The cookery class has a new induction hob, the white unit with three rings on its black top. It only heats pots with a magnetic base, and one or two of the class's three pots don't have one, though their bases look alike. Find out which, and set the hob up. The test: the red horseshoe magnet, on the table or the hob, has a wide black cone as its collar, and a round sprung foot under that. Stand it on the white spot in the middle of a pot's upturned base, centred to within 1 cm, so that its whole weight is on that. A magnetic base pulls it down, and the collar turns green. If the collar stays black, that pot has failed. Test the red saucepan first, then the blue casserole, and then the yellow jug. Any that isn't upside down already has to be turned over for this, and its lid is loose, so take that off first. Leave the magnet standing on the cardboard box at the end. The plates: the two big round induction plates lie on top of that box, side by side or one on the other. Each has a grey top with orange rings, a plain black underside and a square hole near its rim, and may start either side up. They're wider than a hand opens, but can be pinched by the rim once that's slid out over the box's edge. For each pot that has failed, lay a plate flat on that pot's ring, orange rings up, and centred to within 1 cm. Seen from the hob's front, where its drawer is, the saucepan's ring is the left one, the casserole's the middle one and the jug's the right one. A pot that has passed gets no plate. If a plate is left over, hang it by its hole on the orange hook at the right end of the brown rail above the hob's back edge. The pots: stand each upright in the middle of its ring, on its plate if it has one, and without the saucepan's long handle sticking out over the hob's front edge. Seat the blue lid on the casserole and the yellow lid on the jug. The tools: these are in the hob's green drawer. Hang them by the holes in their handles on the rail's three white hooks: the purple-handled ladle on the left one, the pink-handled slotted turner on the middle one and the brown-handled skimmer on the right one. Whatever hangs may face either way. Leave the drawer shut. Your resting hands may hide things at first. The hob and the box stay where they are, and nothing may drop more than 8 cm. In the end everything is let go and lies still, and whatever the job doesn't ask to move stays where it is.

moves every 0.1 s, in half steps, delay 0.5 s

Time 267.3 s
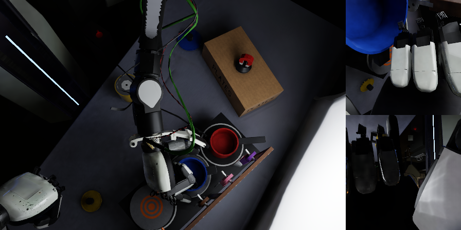C574 R428656239444583509441468426090 L513675262527596496485500401091

R531502521515516510500 L471492560496524499500
R531502525518518513500 L463500561498528500500
R529502521516516513500 L460504555500526502500
R530502519514516512500 L460510555502526500500
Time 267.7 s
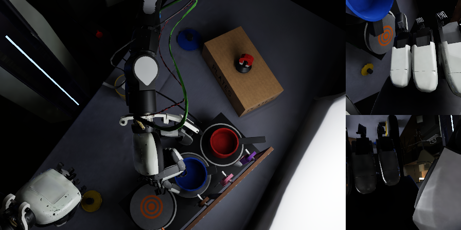C574 R435656245439573532432472432090 L507665267525596489477495403091

R531502523516518513500 L458518554505528497500
R529502522515516510500 L456520552504528499500
R527502520515516510500 L456518552506526501500
R527502522516516513500 L453518556508526501500
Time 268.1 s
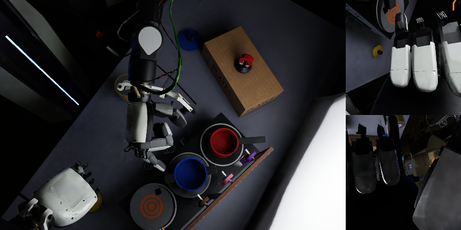C574 R441656250438561550425474439090 L500663280520596480459490409091

R529504522516518513500 L451516557506526499500
R529504522514518512500 L449514559508526501500
R527504522515516510500 L449514559510524503500
R527504522515516510500 L451512559508526501500
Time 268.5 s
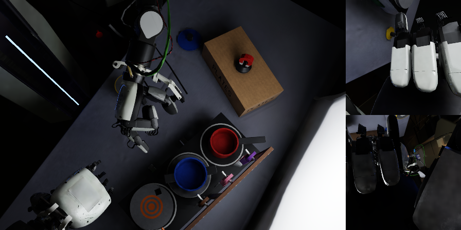C574 R445656254440551562421474444091 L494666289518596479445492417091

R518504515511510508500 L468508540506516501500
R520504515511510508500 L470514542508516503500
R523502520514516512500 L464518551510522503500
R527504522514518512500 L457524560511524506500
